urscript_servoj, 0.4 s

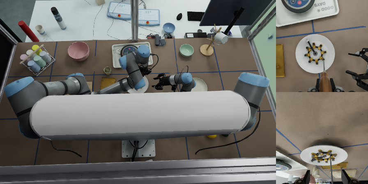R joints 35 -74 92 -15 112 191, 436 -145 142, 21 73 -65, -96 27 0, 69. L joints -34 -156 -92 -63 -113 -58, 441 -43 275, 0 0 -100, -13 -99 0, 25. Camera -165 23 1438, 37 -2 -93, -4 -100 1
servoj([0.6057, -1.2882, 1.6014, -0.2667, 1.9499, 3.3374]) # right
rq_move(53) # right
servoj([-0.5936, -2.7220, -1.6073, -1.1024, -1.9702, -1.0044]) # left
rq_move(183) # left

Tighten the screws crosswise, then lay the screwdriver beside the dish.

rq_move(52) # right
servoj([-0.5909, -2.7111, -1.6110, -1.1121, -1.9678, -1.0060]) # left
rq_move(254) # left
